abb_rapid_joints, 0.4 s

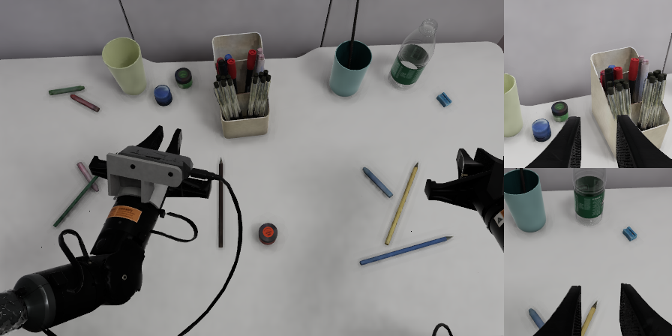R joints -4 48 -23 -6 10 1, 279 -321 230, 85 -4 -53, -3 -100 2, 20. L joints -52 81 -28 -52 -48 35, 324 107 234, 94 -25 -25, -25 -97 1, 21. Camera 18 0 838, 39 -2 -92, -4 -100 0
T_ROB_R: MoveAbsJ [-3.5,47.5,-23.5,-5.6,10.4,1.3], vmax, fine, tool0;
T_ROB_R: g_MoveTo 19.9;
T_ROB_L: MoveAbsJ [-51.8,81.4,-28.5,-52.5,-48.0,34.9], vmax, fine, tool0;
T_ROB_L: g_MoveTo 20.6;

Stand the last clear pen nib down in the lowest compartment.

T_ROB_R: g_MoveTo 20.7;
T_ROB_L: MoveAbsJ [-51.7,81.2,-28.1,-53.1,-47.6,35.6], vmax, fine, tool0;
T_ROB_L: g_MoveTo 20.9;
